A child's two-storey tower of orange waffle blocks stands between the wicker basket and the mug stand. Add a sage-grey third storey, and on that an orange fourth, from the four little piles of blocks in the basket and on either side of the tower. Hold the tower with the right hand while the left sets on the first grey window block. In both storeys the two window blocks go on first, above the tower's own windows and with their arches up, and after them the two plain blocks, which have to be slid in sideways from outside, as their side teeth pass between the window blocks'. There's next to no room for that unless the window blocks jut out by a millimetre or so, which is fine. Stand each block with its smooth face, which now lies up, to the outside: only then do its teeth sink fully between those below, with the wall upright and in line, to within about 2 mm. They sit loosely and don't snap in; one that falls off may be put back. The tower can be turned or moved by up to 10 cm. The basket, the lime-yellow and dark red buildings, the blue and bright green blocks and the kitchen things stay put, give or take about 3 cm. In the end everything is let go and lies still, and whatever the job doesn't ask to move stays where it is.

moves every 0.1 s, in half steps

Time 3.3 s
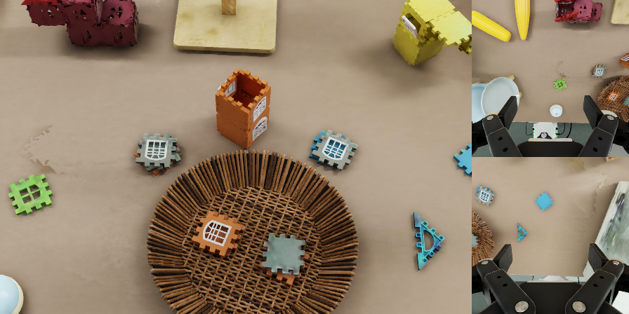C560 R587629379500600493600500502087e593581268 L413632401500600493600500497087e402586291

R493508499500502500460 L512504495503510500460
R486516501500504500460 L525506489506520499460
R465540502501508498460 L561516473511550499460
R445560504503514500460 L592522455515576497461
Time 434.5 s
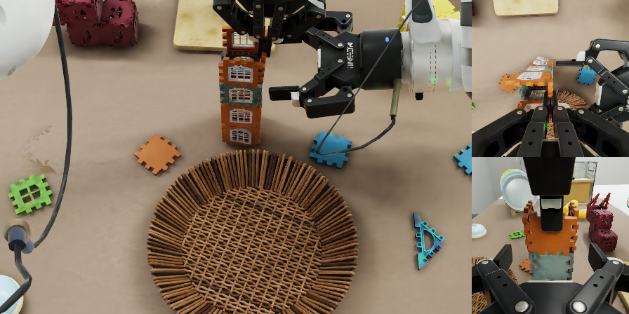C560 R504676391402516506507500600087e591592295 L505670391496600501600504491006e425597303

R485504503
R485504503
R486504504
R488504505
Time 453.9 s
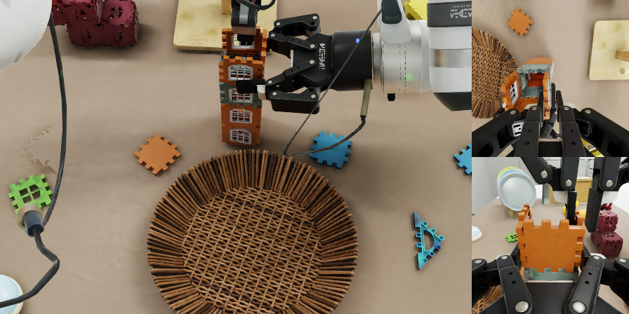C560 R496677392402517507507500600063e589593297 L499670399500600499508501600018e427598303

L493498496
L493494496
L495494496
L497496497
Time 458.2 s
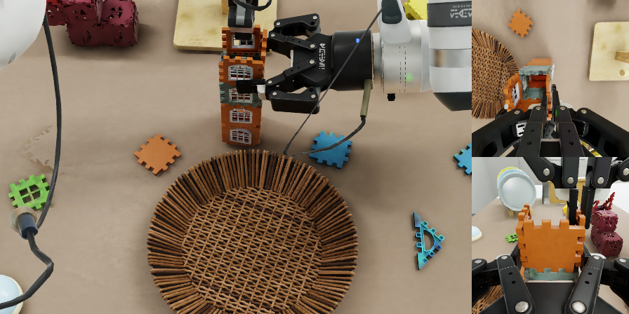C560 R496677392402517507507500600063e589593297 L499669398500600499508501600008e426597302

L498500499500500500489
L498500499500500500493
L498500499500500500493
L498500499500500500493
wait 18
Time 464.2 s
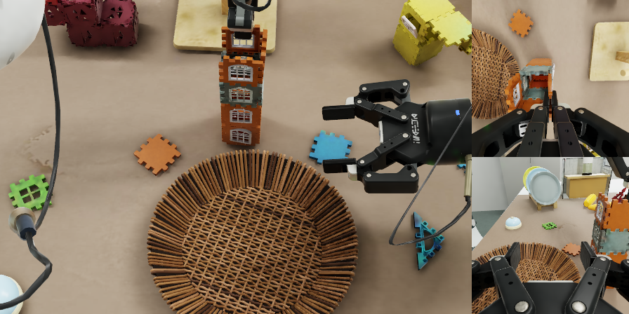C560 R520673361402519505506503600072e592581268 L498670398500600499508501600006e426597302

R495476462506504505500
R496478468507504504500
R494478469507504504500
R494478469507504504500
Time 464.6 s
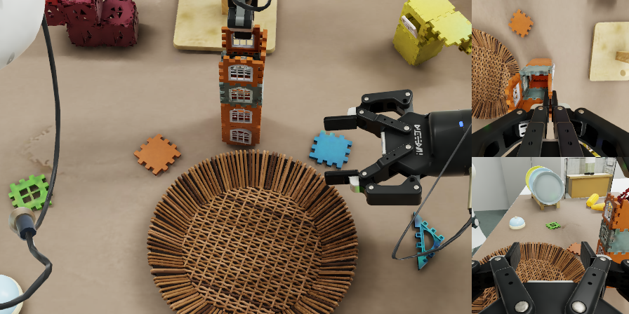C560 R520673357402520505506503600072e591581264 L498670398500600499508501600006e426597302

R493478471506504505500
R494478476506504505500
R494480479506504505500
R494480482506504505500
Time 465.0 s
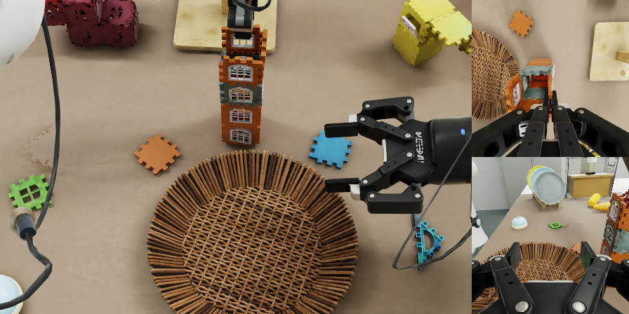C560 R520672355402520505506503600072e590580262 L498669398500600499508501600006e426597302

R493480486506504505500
R493480489508504506500
R492480491508504506500
R494480492506502505500
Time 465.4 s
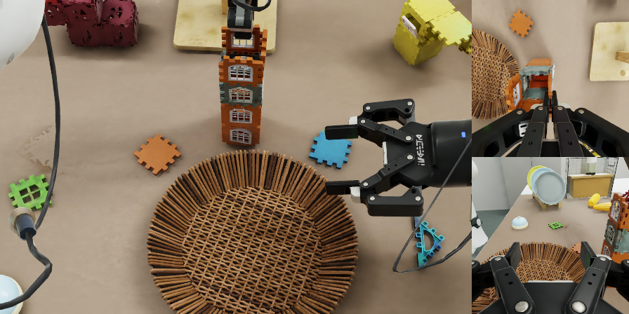C560 R520672354402519506506502600072e590580261 L498669398500600499508501600006e426597302

R494480492506502505500
R495482493506502505500
R499488494
R503494497
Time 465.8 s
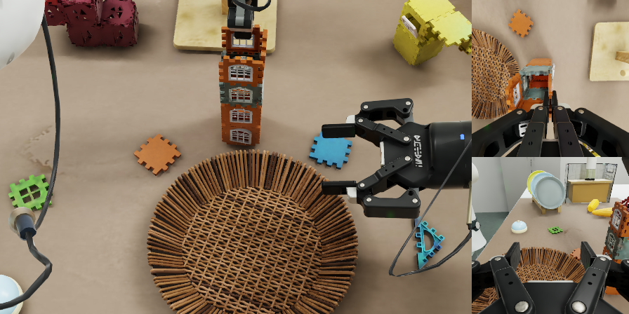C560 R519670353402517507507500600072e590580259 L498669398500600499508501600006e426597302

R503498500
hold
hold
hold
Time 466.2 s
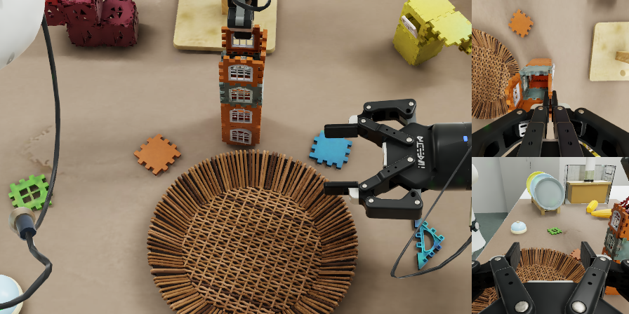C560 R519670353402517507507499600072e590580258 L498669398500600499508501600006e426597302

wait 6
L500500500502502501494
L502500501502506501494
L502500501502506501494
hold
hold
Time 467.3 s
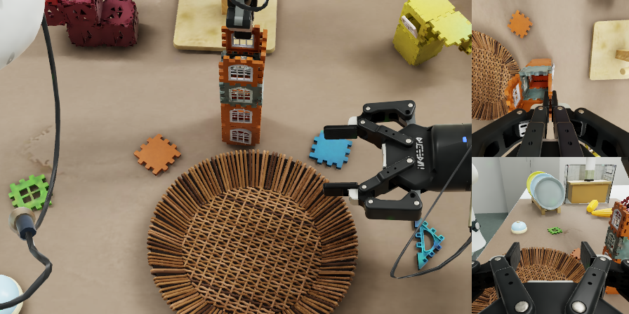C560 R519670353402517507507500600072e590580259 L498669398500600499510501599006e426597302

hold
hold
hold
hold
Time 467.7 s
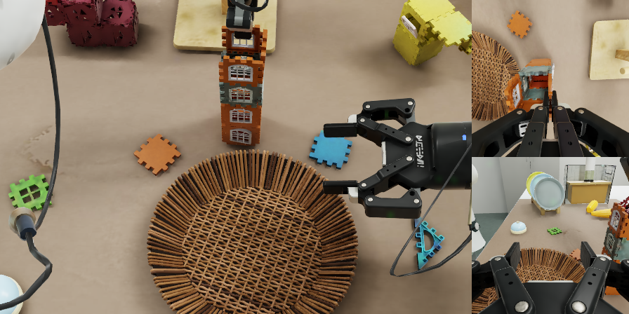C560 R519670354402517507507500600072e590580259 L498669398500600499511501599006e426597302

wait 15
L501500498
hold
hold
hold
hold
hold
hold
hold
hold
hold
hold
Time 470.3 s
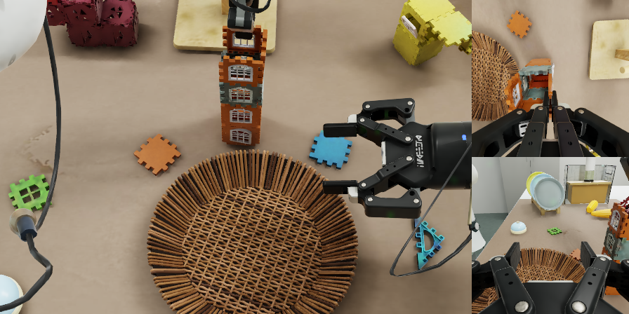C560 R519670354402517507507500600072e590580259 L499669398499600500511500599006e426597302

hold
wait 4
L498500499500500500514
L498500499500500500510
L498500499500500500510
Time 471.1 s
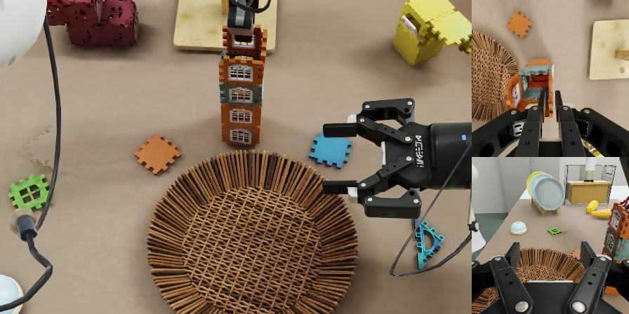C560 R519670354402517507507500600072e590580259 L499669398499600500511500599016e426597302

hold
hold
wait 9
R501500498 L498500499500500500512
R503500497 L498500499500500500512
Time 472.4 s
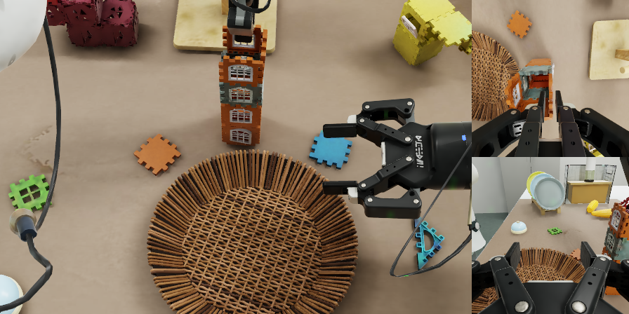C560 R519670353402517507507500600072e590580259 L499669398499600500511500599022e426597302

R499500489 L498500499500500500511
R497500479
R480506462 L500494500
R463510448 L500488500
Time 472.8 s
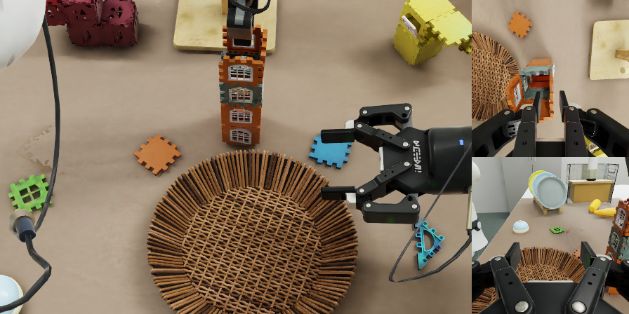C560 R518671351402517506506500600072e590580259 L499669398499600500511500599028e426596302

R433516446 L499472502
R411520454 L499456502
R395530470501506498500 L496432502498502499500
R389536483501508496500 L493414499497506500500
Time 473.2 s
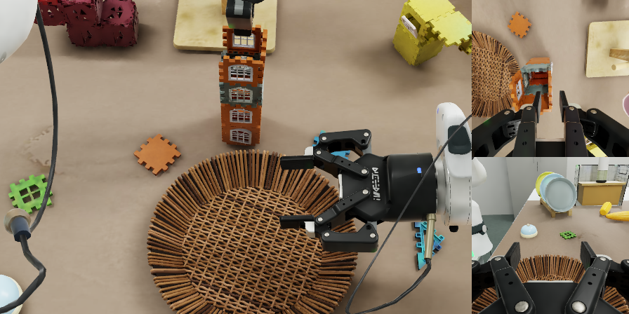C560 R505674344401516504504500600072e587580257 L498663398500600502511498599028e425595301

R386540496501508496500 L464402499496526502500
R384544505500506497500 L439396498496548502500
R382546514496506492500 L393404500496582502500
R380550519493508486500 L364414498494602501500
